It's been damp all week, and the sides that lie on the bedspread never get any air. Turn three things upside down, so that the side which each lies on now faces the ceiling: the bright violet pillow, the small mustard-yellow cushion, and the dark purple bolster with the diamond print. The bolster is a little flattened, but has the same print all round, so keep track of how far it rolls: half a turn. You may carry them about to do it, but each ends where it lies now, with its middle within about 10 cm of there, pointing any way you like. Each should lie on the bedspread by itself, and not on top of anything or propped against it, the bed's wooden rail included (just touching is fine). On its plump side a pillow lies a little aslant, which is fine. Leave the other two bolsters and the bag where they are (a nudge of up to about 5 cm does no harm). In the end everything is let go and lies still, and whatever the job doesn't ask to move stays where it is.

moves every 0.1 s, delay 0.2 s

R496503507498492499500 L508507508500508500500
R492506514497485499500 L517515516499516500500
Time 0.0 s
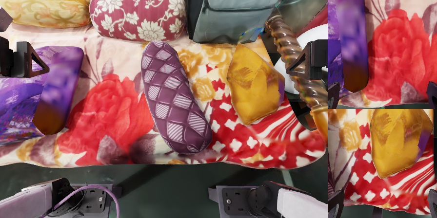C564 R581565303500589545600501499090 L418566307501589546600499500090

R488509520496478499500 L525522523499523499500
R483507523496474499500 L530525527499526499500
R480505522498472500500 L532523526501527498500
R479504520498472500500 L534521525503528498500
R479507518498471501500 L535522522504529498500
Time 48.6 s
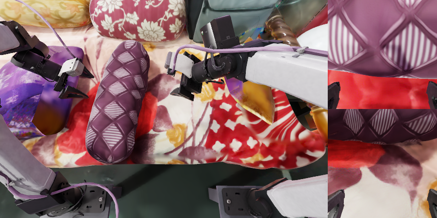C564 R506602326437572527519480596089 L429613328569573499501497400090

R469514492485493509500 L494521505
R474514488488494507500 L495519504503500498500
R475514491490495507500 L495519504503501498500
R480509494492497506500 L496515504502501498500
R483506496494498505500 L496514504
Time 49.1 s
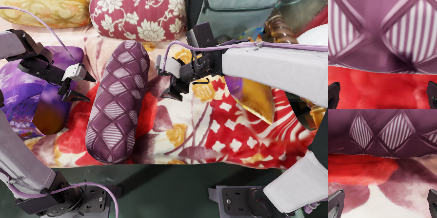C564 R496610326429570512511494599089 L428619328569572498501497400090

R485503497496499505500 L496512504
R485505496496499504500 L496511504
R486507494495498503500 L496511503
R488509493495499503500 L497511503
R489510493494499503500 L497512502
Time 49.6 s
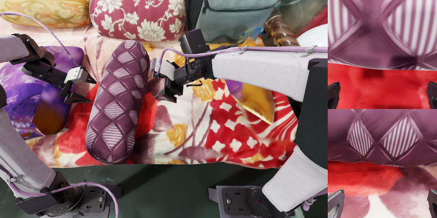C564 R492613327427567511510495599089 L427623329569572498500497400090

R490510492494499503500 L497512502
R491512490494499502500 L497511502
R493511489493498501500 L497509502
R495510489493498501500 L497508502
R496509489493499500500 L498507502
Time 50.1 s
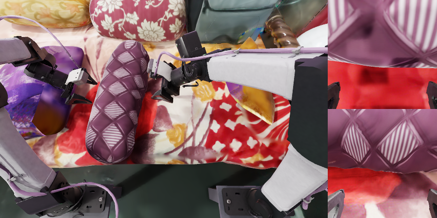C564 R489614328425565512511494599089 L427625329569572498500498400090

R496507489493499501500 L498507501
R497506489494499501500 L498506501
R497506489494499500500 L498506501
R498507490494499500500 L499505501
R499506492495499500500 L499503501
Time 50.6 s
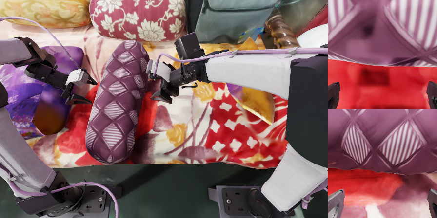C564 R488615328425565511511496599089 L426626329570572499500498400090

R501505494496499499500
R502503496497500499500
R501501497
R501500499
hold
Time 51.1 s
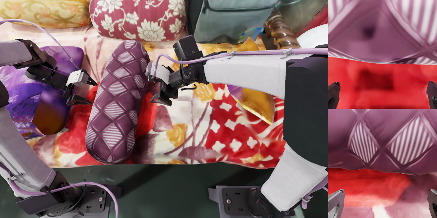C564 R487617326424565507510500600089 L426627329570571499500499400090

hold
hold
hold
R485501502 L502507500500500499500
R470504503 L505514500500500498500
R470503504 L505515500
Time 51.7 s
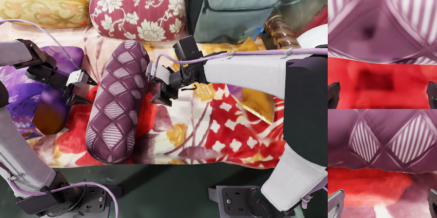C564 R488617325425565507510501600089 L426627329570571499500499400090

R464499511504501501500 L507515498
R463493517505503501500 L508516496
R456491522506503501500 L509517495497501498500
R453492520506503501500 L511514493496501497500
R451494517506503501500 L511512492495501497500
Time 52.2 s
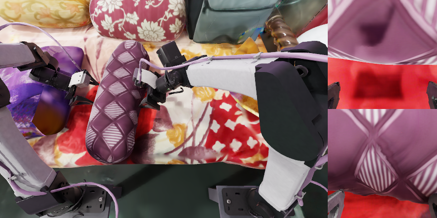C564 R475620323425566501506505600089 L427629331570571502500503400090

R454494516506504501500 L511510491495500497500
R452493517507504502500 L517508486491500495500
R449493516509503504500 L521506483489500494500
R454492514511502505500 L530500479488501491500
R458493513512502507500 L539496477487502489500
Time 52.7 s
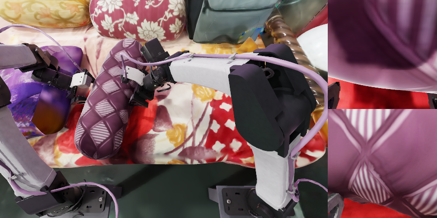C564 R466622325428570499508510599089 L425632334568573507499510401090

R462493511513501509500 L548486476486504487500
R465496511513501510500 L558477476486505485500
R470498511514501512500 L566467475486506483500
R470498511514501512500 L565467475485505484500
R469497511514501511500 L564468475485505483500
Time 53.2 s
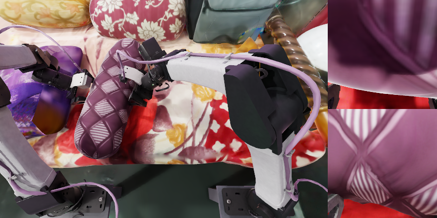C564 R466622325429570498509512599089 L425632334568573507498512401090

R468497511514501508500 L563469475484503482500
R468497511514501507500 L562469475484503482500
R469496511514501507500 L562469475484502482500
R469496511514501507500 L562469475484502481500
R469496511514501507500 L562469475484502481500
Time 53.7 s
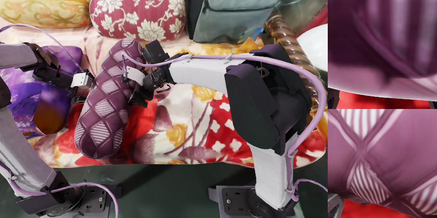C564 R466623325426567498509513599089 L426632334566575507496513401090

R469496511514501506500 L562469475484502481500
R469497511514501506500 L562469475483502481500
R469496511514501506500 L562469475483502481500
R469496511514501506500 L562469475484502481500
R469496511514501506500 L562469475483502481500
R469497511514501506500 L562469475483502481500
R500500500500500500500 L500500500500500500500
hold
R500500500 L503499500
L505499499
R498501500 L505499498
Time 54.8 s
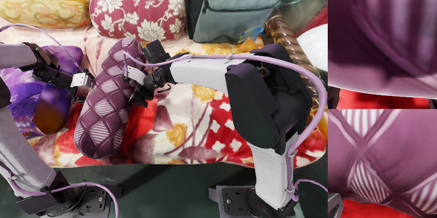C564 R466622325425566497509514599089 L425632334566575507496513401090

R498501500 L505498498
R491494502505499499500 L512494496496500498500
R484486504508498499500 L520489494494499497500
R482483506511498501500 L525484492491498494500
R480480507514497503500 L530479489489498492500
R481482508517498506500 L533473488487499489500
R484483509519499508500 L536466486485500486500
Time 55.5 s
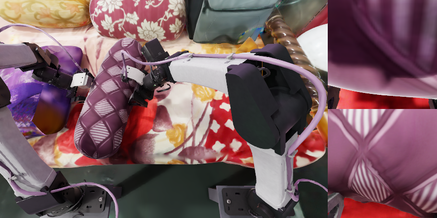C564 R466622325427568497509513599089 L425632334566575507496513401090

R487484509519500510500 L539460486485501486500
R489487509517500510500 L541458483486501487500
R492489510515501511500 L545458481486501488500
R499491510512503511500 L537463482489502493500
R505495510511503511500 L542458481489502493500
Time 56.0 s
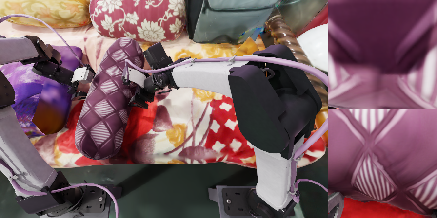C564 R466622324423564502508506600089 L429627335568573503494509401089

R509499510509504511500 L548453481490502494500
R513500511509505509500 L552450481490502494500
R514499511509505508500 L554450481490502493500
R515499512509506507500 L554452481490502492500
R513493514511505508500 L553456481490501493500
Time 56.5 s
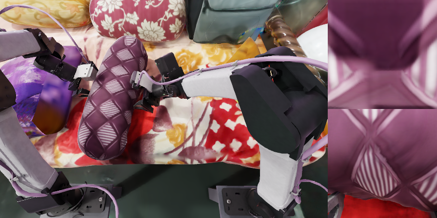C564 R471626323416554505509505599089 L434622335564576499490508401089

R513490515511504509500 L550459482491500494500
R514488515512503509500 L547461484493499495500
R515486514511501509500 L544464487495499497500
R516484513511500509500 L540466489497499499500
R519482514510500507500 L538469491498499500500
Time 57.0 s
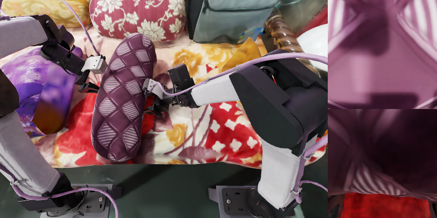C564 R479633322415552509514505599089 L447612332564576493488502401089

R520483511509499505500 L535471493499499502500
R520481509509499504500 L534473494500499503500
R520479508509499504500 L533475495501499504500
R523478507509499504500 L533479495502499505500
R526478507509498503500 L533482497503499507500
